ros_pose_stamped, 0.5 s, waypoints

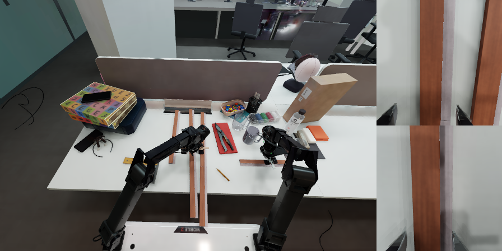R 372 -436 28, -3 -31 -95, -100 1 3, 38. L 403 -10 57, 30 2 -95, 3 -100 -1, 47. Camera -59 14 813, 66 0 -76, 2 -100 2
right_pose: {position: {x: 0.3721, y: -0.4356, z: 0.0283}, orientation: {x: 0.696, y: -0.701, z: 0.097, w: 0.122}}
right_gripper: {position: 0.0383}
left_pose: {position: {x: 0.4032, y: -0.0099, z: 0.0574}, orientation: {x: -0.988, y: -0.013, z: -0.152, w: 0.007}}
left_gripper: {position: 0.0473}

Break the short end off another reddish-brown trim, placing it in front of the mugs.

right_pose: {position: {x: 0.3519, y: -0.3836, z: 0.0647}, orientation: {x: 0.779, y: -0.602, z: 0.144, w: 0.100}}
right_gripper: {position: 0.0388}
left_pose: {position: {x: 0.4031, y: -0.0099, z: 0.0573}, orientation: {x: -0.988, y: -0.012, z: -0.152, w: 0.007}}
left_gripper: {position: 0.0484}
